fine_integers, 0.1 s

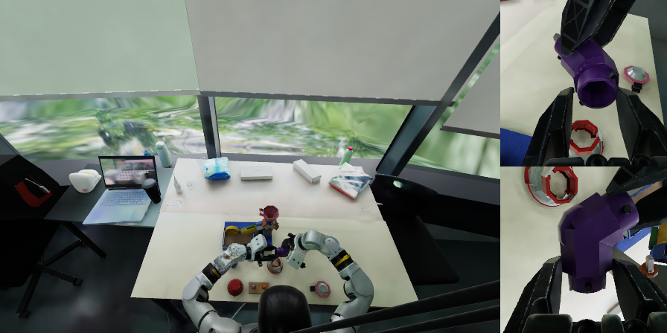R 337 -65 153, 26 43 -87, 27 83 49, 36. L 308 -16 145, 21 -92 -32, -96 -26 12, 29. Camera -73 66 1016, 70 4 -71, 6 -100 0
33679,-6493,15323,4921,28207,7164,3581,30839,-1639,14528,16870,-11822,11027,2939

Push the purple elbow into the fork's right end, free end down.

33690,-6398,15425,4919,28198,7154,4584,30857,-1731,14678,16799,-11783,11068,0
